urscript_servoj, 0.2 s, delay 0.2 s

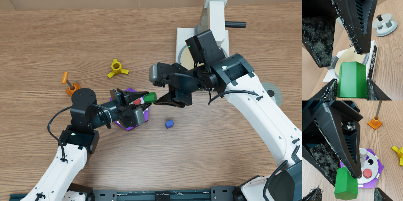R joints 27 93 83 -55 -44 -53, 284 16 234, -2 75 -66, 100 0 -3, 49. L joints -13 68 28 22 52 52, 276 49 207, 39 -90 -19, -77 -21 -60, 28. Camera 26 45 903, 33 -1 -94, -3 -100 1
servoj([0.4705, 1.6315, 1.4553, -0.9551, -0.7639, -0.9247]) # right
rq_move(113) # right
servoj([-0.2302, 1.1868, 0.4813, 0.3922, 0.9010, 0.9026]) # left
rq_move(176) # left

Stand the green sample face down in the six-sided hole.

servoj([0.5033, 1.6477, 1.3965, -0.8876, -0.7422, -0.8562]) # right
rq_move(111) # right
rq_move(255) # left
